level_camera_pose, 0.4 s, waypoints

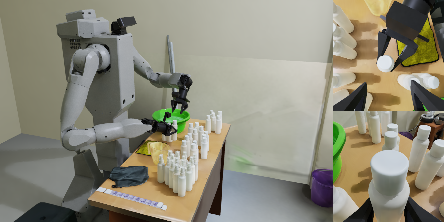R 49 772 1758, 79 37 49, 52 1 -85, 36. L 67 661 1795, -29 82 -49, -87 -2 50, 54. Camera 884, 0 34 94, 100 0 0
R512693689579537549552501415036 L517665699471582451413498550054

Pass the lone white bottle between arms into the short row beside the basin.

R513691690577536553557499418023 L517666698472582451413500549055
